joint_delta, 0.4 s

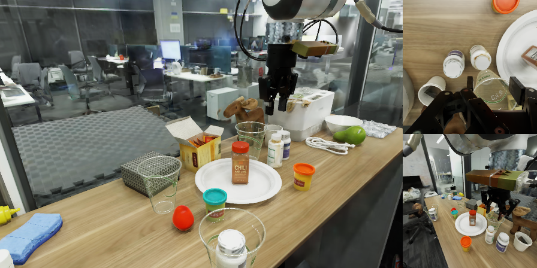R joints -12 20 -7 -107 4 127 -13, 603 -192 169, 1 2 -100, 14 99 3, 50. Camera 298 433 368, 64 -68 -37, -74 -67 -4

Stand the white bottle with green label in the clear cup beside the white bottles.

R495527508466481559419501
